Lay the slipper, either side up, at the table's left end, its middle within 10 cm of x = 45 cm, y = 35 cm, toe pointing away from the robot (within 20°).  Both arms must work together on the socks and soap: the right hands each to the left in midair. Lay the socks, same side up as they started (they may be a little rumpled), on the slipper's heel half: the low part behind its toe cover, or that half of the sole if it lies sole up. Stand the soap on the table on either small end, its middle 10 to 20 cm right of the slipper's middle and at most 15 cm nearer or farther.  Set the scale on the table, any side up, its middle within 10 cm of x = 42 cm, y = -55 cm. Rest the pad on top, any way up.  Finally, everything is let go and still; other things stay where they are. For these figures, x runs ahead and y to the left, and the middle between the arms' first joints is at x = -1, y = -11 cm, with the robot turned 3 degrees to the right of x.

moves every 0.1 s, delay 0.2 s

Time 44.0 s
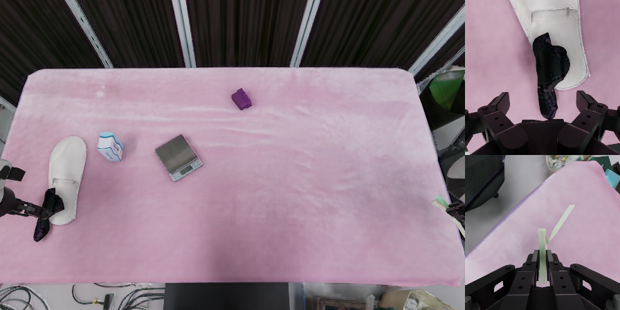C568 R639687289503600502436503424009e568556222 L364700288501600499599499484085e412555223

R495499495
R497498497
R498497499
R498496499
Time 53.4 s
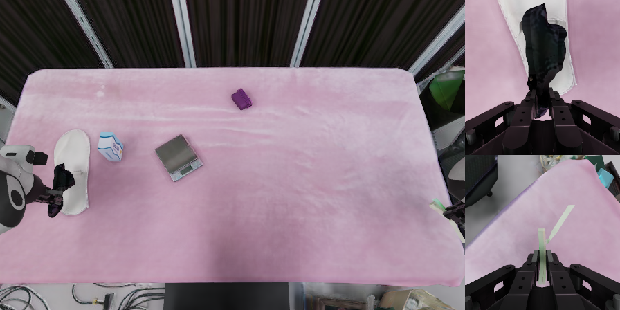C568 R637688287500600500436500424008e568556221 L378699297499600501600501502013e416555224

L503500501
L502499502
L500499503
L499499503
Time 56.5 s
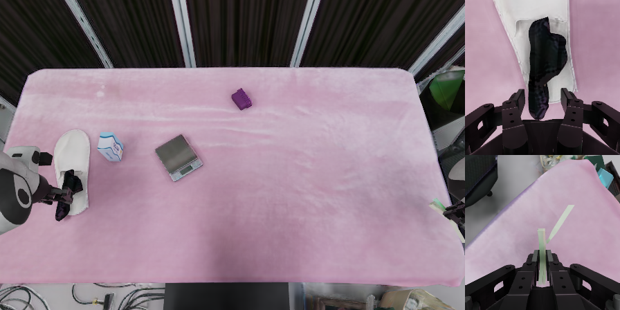C568 R637688287500600500436500424008e568556221 L378703298500600500600500504047e414556228

L504481492
L504489492
L505493491
L505494491
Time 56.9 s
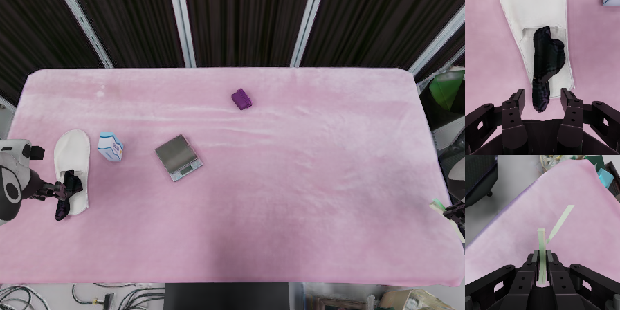C568 R637688287500600500436500424008e568556221 L377696299500600501600500504047e417554223

L505494491
L504494492
L504494494
L503495496
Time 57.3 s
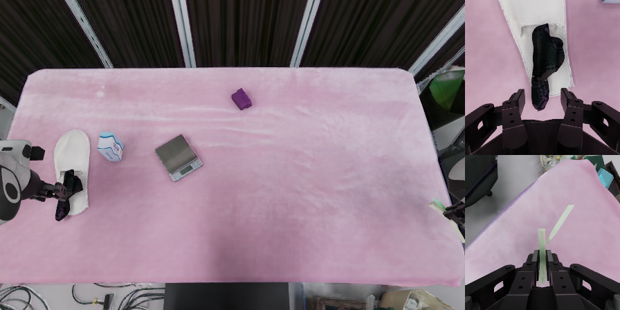C568 R637688287500600500436500424008e568556221 L378696298500600500600500503047e417554223

L502497497
hold
hold
L500502502
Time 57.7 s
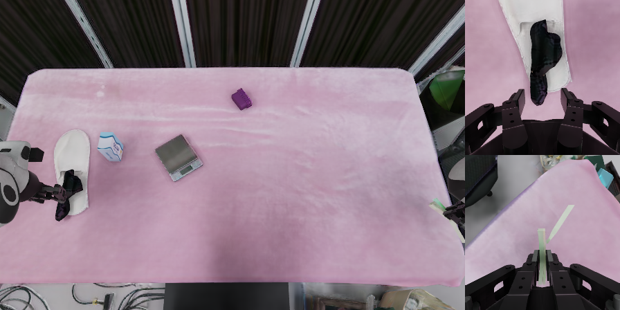C568 R637688287500600500436500424008e568556221 L379695296500600500600500503047e418553221

L500502502
L500502502
L500502502
L499502502
L499502502
L499502502
L499502502
L508501505500496500538
L516501507500492500538
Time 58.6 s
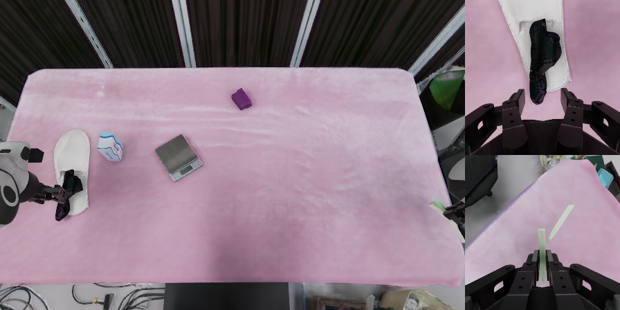C568 R637688287500600500436500424008e568556221 L379694296500600500600500503047e419553220

L536501512500481500537
L553500516499473500526
L574499520499463501515
L586498521500457501500
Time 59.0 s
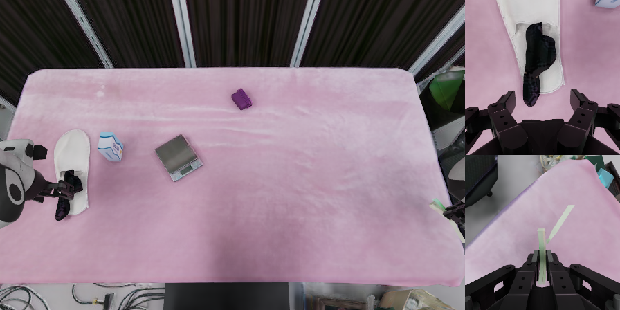C568 R637688287500600500436500424008e568556221 L384695298501600500599499513076e420553221

L565497514500467501500
L562497518500465501500
L536497512500474501500
L542498520500467501500
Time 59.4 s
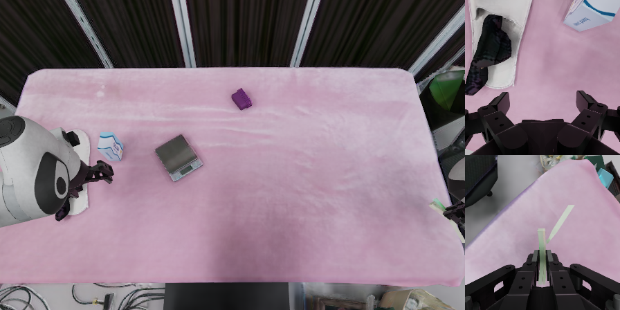C568 R637688287500600500436500424008e568556221 L407695305501600499588499547085e424553222

L530499518500475501500
L538504536500467501500
L545511552499460501500
L548521566499456501500
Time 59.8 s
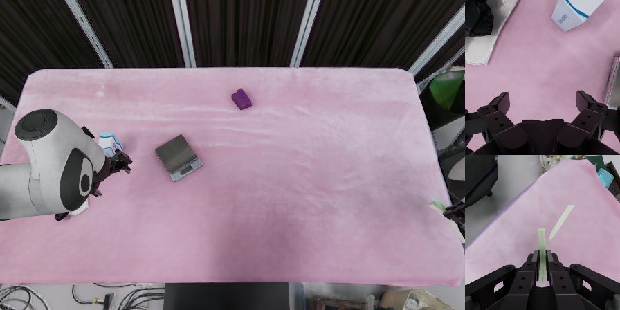C568 R637688287500600500436500424008e568556221 L420694309501600500571499571085e427554224

L548529575498456501500
L539540569497465501500
L527548559497475501500
L512545543498485502500
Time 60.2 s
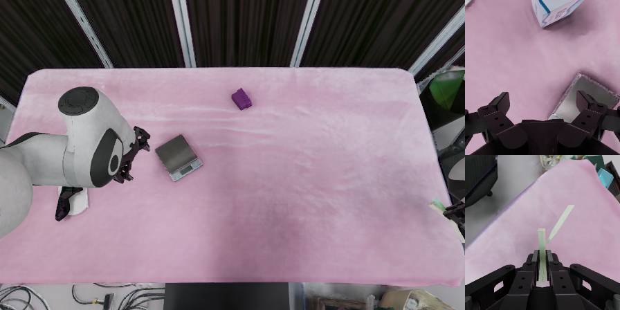C568 R637688287500600500436500424008e568556221 L435696324502600502536498593085e427558235

L502538531498491503500
L496523521500495503500
L495511516501497503500
L495502512502498504500
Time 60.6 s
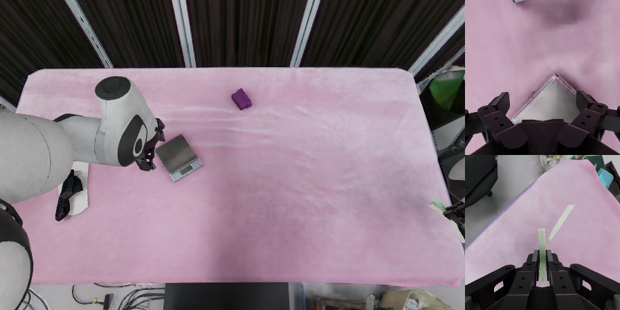C568 R637688287500600500436500424008e568556221 L442708335503600498520501598085e428567250

L495499509502498504500
L496499507502498504500
L496500506502498503500
L497500505501499503500
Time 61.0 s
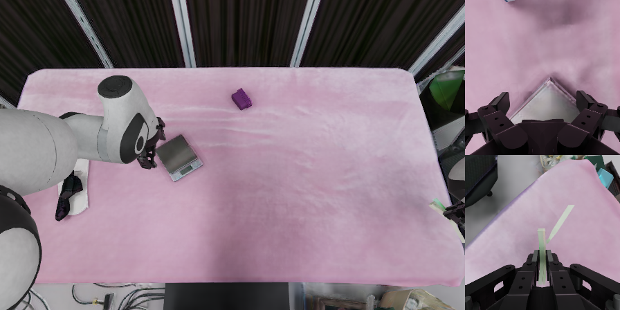C568 R637688287500600500436500424008e568556221 L442710337503600498519501598085e428569253

L498501504
L499501503
L500502501
L500502500
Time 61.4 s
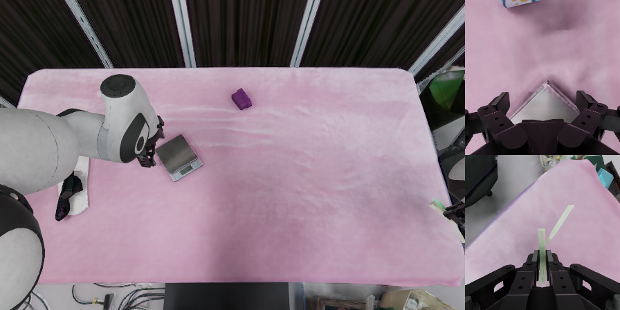C568 R637688287500600500436500424008e568556221 L441710338500600500518500598085e428569253

L500502500
hold
hold
hold
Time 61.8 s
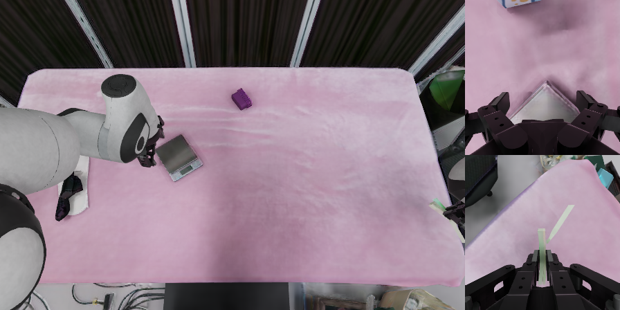C568 R637688287500600500436500424008e568556221 L441710338500600499518501598085e428569253

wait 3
L501506501
L502513502500499500500
L503517503
L504519504
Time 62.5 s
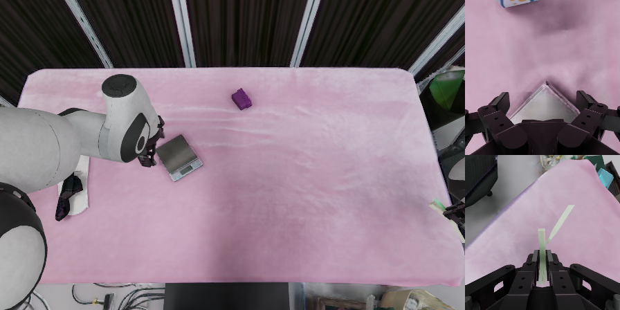C568 R637688287500600500436500424008e568556221 L441710339500600499518501598085e428570254

L503516504
L503512505
L501506504
L501502504
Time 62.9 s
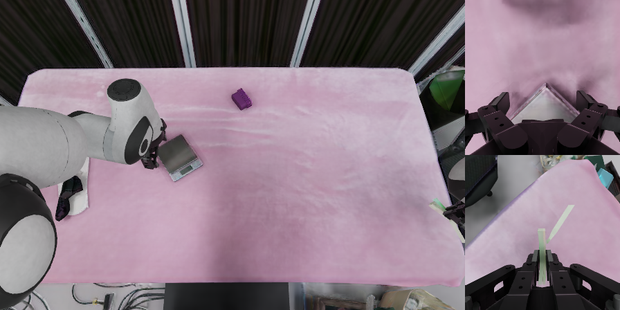C568 R637688287500600500436500424008e568556221 L442715339500600498518502598085e429572256

L500499503
L500499502
L508498500
L516498499
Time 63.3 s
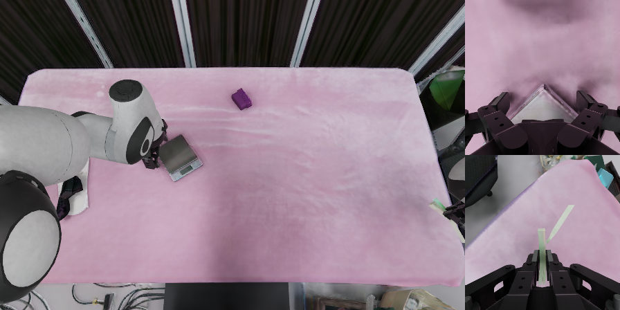C568 R637688287500600500436500424008e568556221 L442717339500600499518502598085e429574257

L531497498
L542497497501502500500
L553497496501503500500
L560498495501504500500
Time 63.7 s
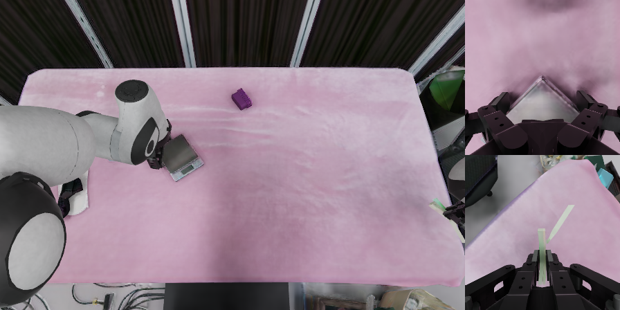C568 R637688287500600500436500424008e568556221 L447716339500600499517501598085e431574257

L566498492500505500500
L570499491500505500500
L572500488500505500500
L574501487499504500500
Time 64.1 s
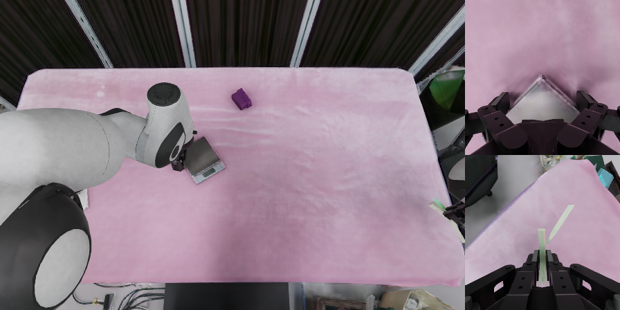C568 R637688287500600500436500424008e568556221 L466716337500600500522500598085e438574257

L574502484499503500500
L574502484499503500500
L573501483e540509493
L572501482498502500500e542510491
